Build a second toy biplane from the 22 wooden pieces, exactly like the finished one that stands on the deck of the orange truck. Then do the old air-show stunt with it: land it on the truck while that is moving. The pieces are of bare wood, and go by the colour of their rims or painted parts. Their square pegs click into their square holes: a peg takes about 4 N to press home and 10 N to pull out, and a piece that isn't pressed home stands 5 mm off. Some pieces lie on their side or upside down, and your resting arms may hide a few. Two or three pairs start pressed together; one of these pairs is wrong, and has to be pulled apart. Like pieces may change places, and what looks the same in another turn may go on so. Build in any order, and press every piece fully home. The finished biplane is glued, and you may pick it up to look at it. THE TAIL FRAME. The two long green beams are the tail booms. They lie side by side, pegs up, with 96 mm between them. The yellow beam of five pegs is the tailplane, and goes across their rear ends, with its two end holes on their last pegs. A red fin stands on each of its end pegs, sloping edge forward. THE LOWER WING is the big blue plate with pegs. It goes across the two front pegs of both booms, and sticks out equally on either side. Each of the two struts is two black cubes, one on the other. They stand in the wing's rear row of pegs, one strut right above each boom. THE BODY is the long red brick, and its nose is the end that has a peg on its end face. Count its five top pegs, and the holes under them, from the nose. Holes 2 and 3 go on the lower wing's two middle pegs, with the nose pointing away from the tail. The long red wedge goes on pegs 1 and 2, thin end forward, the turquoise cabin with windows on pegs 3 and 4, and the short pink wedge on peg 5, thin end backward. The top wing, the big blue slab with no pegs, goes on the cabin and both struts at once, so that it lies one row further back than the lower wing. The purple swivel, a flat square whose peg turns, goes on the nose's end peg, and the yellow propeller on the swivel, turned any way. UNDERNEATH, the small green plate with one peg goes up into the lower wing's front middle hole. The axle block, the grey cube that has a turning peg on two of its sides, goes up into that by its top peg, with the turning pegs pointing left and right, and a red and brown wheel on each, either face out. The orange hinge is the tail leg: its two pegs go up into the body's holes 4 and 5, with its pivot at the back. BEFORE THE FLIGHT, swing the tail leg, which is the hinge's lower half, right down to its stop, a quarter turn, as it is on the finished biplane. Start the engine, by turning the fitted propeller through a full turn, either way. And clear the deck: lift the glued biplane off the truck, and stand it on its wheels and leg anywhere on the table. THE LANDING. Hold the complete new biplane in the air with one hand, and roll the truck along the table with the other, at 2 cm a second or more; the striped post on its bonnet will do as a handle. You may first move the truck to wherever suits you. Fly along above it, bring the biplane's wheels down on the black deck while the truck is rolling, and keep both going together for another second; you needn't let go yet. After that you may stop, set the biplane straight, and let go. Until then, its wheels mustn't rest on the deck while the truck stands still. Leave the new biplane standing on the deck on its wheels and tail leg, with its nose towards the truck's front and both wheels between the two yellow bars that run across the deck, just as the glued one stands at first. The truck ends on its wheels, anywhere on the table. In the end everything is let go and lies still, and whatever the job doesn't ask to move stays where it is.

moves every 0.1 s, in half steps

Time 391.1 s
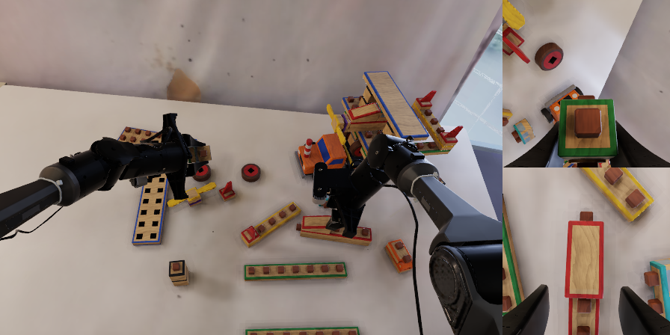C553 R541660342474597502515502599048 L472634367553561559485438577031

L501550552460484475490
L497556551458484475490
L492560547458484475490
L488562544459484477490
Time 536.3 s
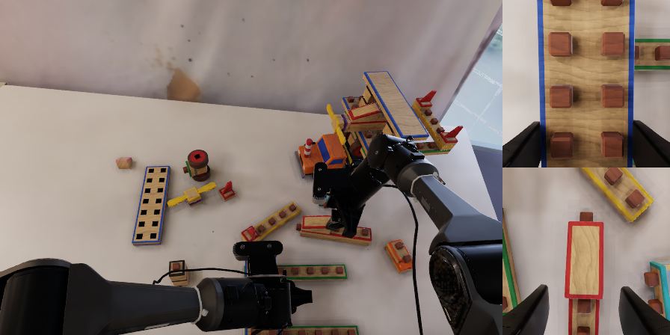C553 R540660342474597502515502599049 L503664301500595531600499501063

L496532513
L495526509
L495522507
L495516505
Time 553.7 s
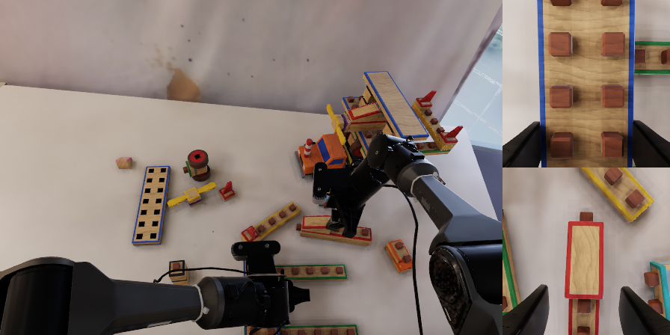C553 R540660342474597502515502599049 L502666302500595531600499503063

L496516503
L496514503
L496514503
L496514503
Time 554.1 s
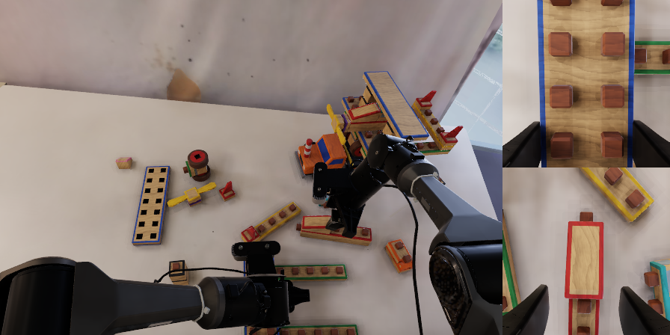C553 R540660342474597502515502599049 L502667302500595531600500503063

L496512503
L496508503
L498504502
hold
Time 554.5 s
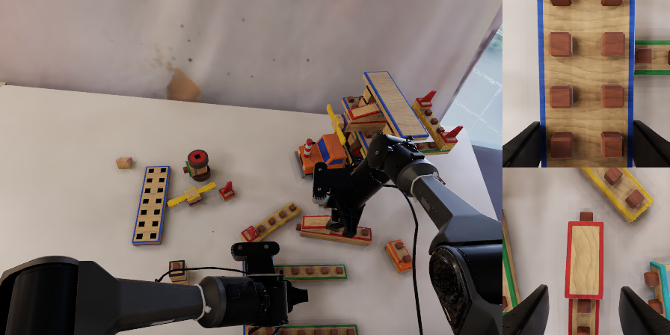C553 R540660342474597502515502599049 L502668302499595530600500502063

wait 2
L500502500
L500506500
L500510500
L500512500
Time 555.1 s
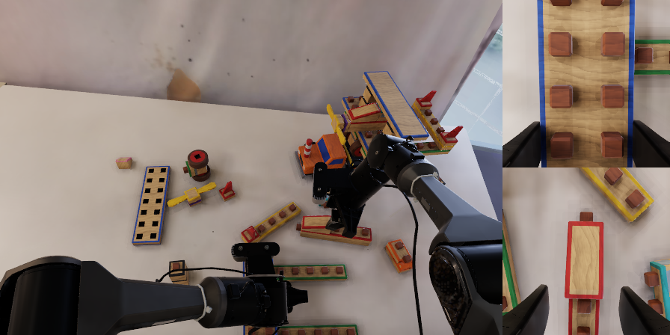C553 R540660342474597502515502599049 L502669302499595530600500502063

L500508500
hold
hold
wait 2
L500502500500496500490
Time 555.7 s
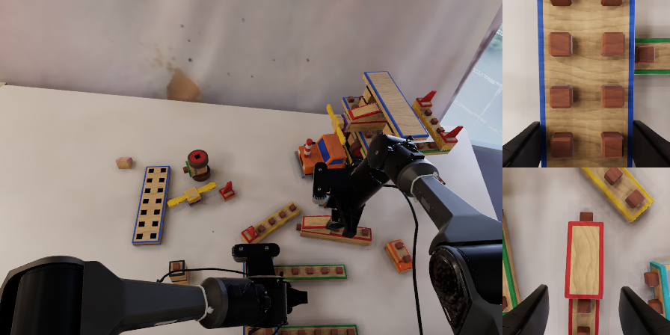C553 R540660342474597502515502599049 L502670302499595530600500501063

L500504500
L500506500
L502506500
L502506500
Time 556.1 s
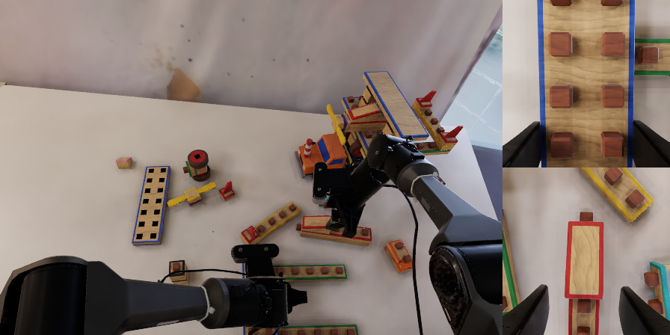C553 R540660342474597502515502599049 L502671302499595530600501503063

L502506500
L500506500
L501506496
L501504494
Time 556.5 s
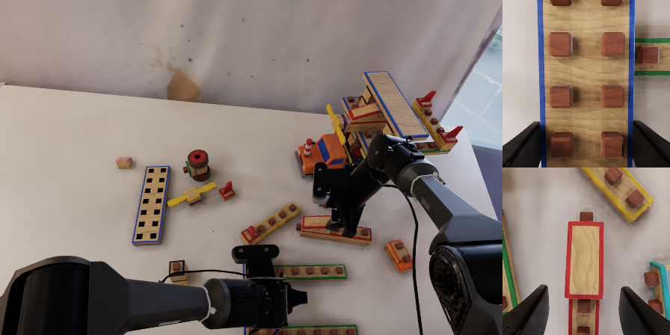C553 R540660342474597502515502599049 L502671302499595530600500503063

L501502492
L501500492500502500490
L501500494
L501500494
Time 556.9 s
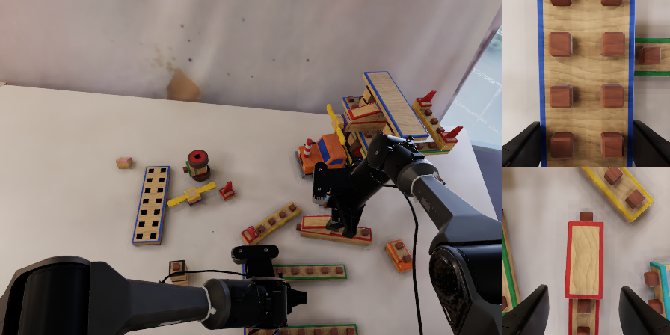C553 R540660342474597502515502599049 L502672302499595530600500503063

L501500494
L501502496496502501490
L501502496
L502504498494502499490
L502504498492500499490
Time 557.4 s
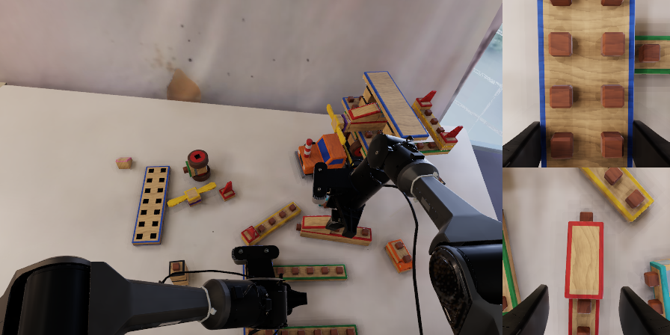C553 R540660342474597502515502599049 L502672302499595530600501502063

L502506498490500499490
L502506498490500499490
L502506500492500499490
L502506498494500499490
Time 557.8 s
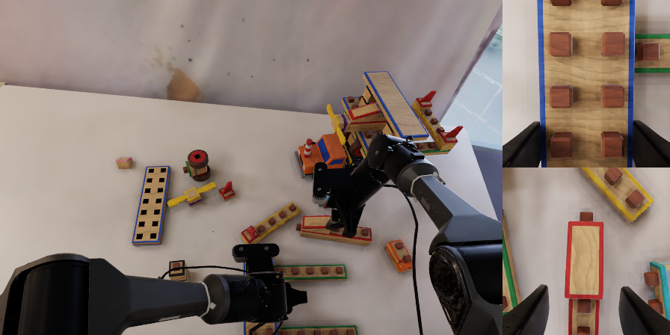C553 R540660342474597502515502599049 L502672302500596527600500501063

L500506498
L499508496
L499508496
L499506496
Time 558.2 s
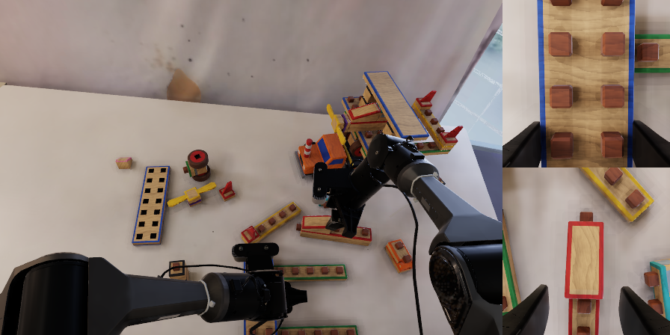C553 R540660342474597502515502599049 L502672302500596526600500502063

L500506498
L500506498
L499506496
L499506496
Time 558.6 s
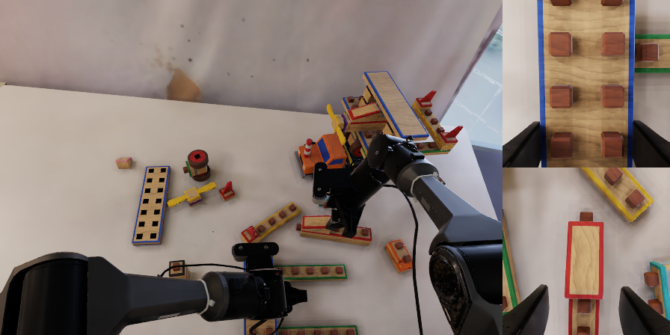C553 R540660342474597502515502599049 L502672302500597526600499502063

L500508498
L501482490
L500458484502498500490
L499440462506498501490
L501422445510500501490
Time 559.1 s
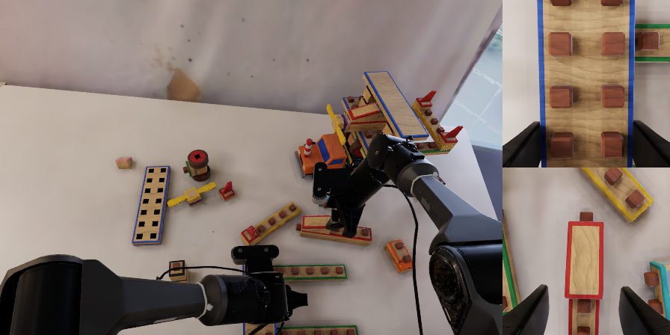C553 R540660342474597502515502599049 L502669298499597525600501502063

L504420439510500499490
L501424445512500498490
L500446470510498499490
L499462490508498499490
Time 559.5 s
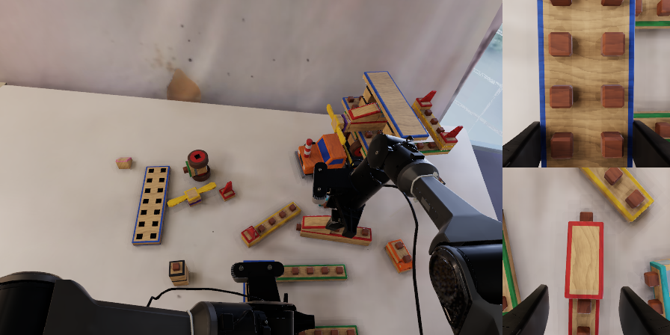C553 R540660342474597502515502599049 L502661289499596528600501501063

L501472504508498497490
L501476508508498497490
L503476508506498497490
L503476506506500497490
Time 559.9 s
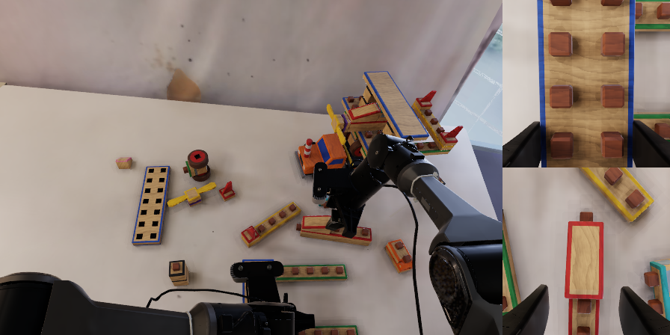C553 R540660342474597502515502599049 L502660290498596529600501502063

L503480504
L500486502
L500494502
hold
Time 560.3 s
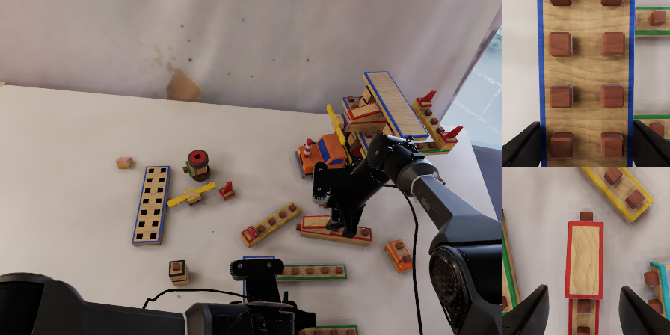C553 R540660342474597502515502599049 L502658290499595530600500502063

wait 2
L500510518
L501518536
L502526546
L501532550
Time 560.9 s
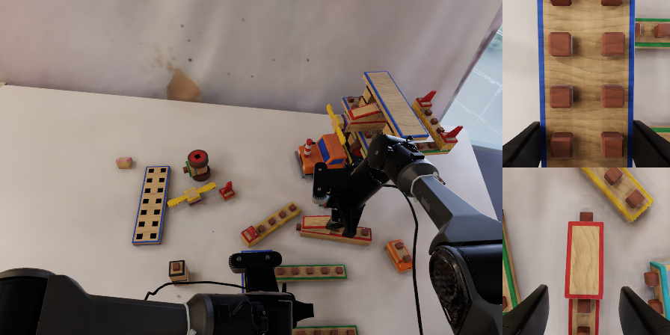C553 R540660342474597502515502599049 L502659294499595530600500503063

L502534544
L501530536
L498532527500502502490
L496532519
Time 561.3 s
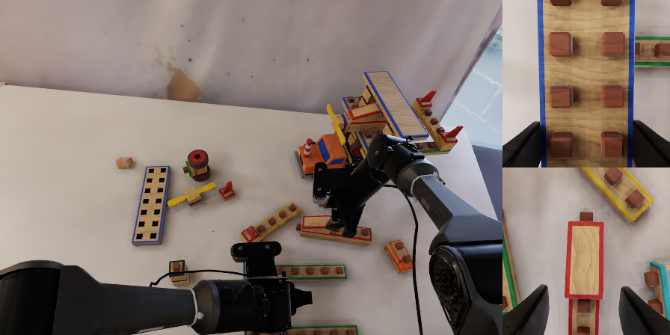C553 R540660342474597502515502599049 L503662300500595531600499503063

L496532513
L495532511
L495530511
L495530511
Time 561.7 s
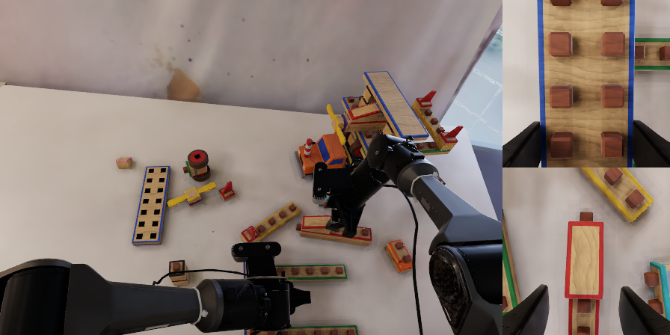C553 R540660342474597502515502599049 L503665301499595531600500503063

L495526509
L495520507
L497516505
L497516505
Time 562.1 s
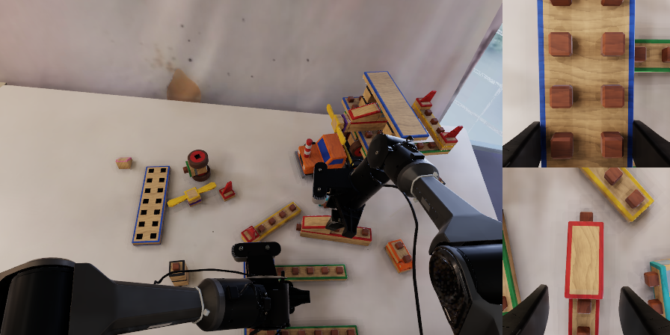C553 R540660342474597502515502599049 L502666301499595531600500502063

L497514505
L497514505
L496512503
L496508501
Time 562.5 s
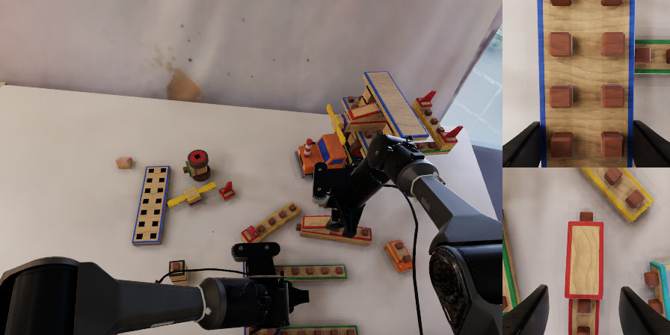C553 R540660342474597502515502599049 L502667302499595531600500503063

L498504500
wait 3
L500504500
L500508500
L500510500
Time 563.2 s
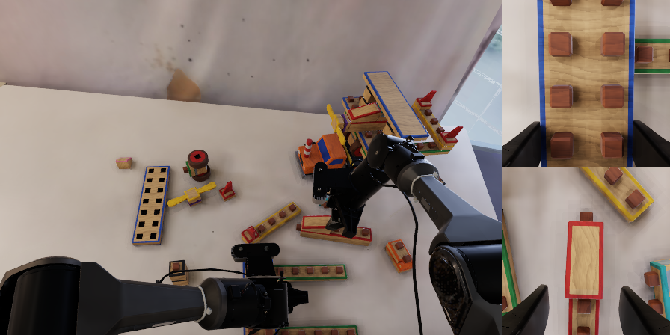C553 R540660342474597502515502599049 L502669302499595531600501502063

L500510500
L500506500
hold
hold
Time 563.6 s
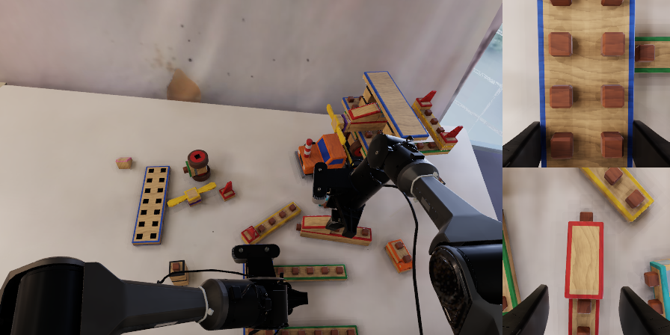C553 R540660342474597502515502599049 L502670302499595531600501502063

hold
L500502500498498498490
L500504500
L500506500
L500506498
L500508498
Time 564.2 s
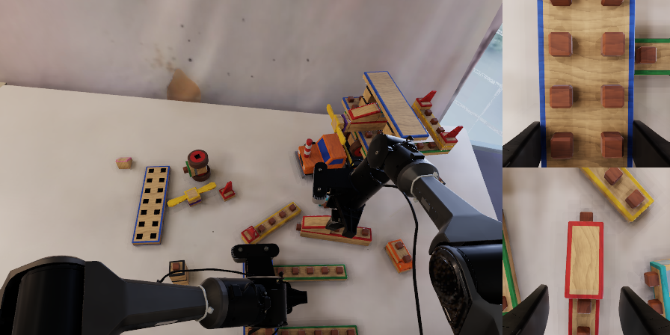C553 R540660342474597502515502599049 L502670302499595530600500502063

L500508498
L500508498
L500508498
L501506494
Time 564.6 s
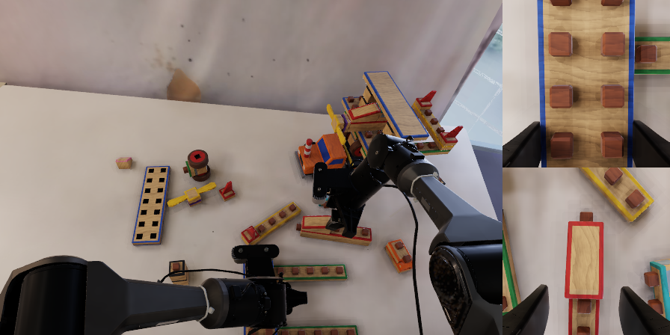C553 R540660342474597502515502599049 L502671302500595530600500502063

L501504492500500500490
L501502492
L501502494
L501500496
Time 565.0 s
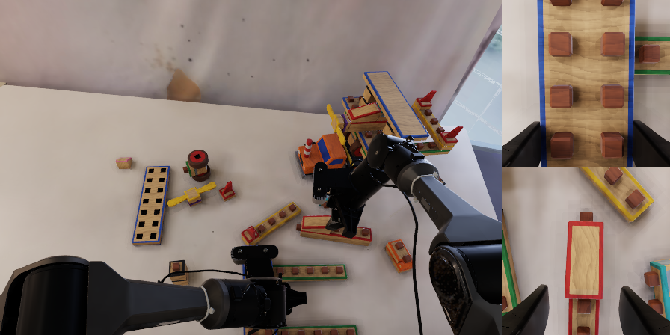C553 R540660342474597502515502599049 L502672302499595530600500503063

L500502498496500501490
L502502498
L501504496494500501490
L503504495492500499490
L504504497492500499490
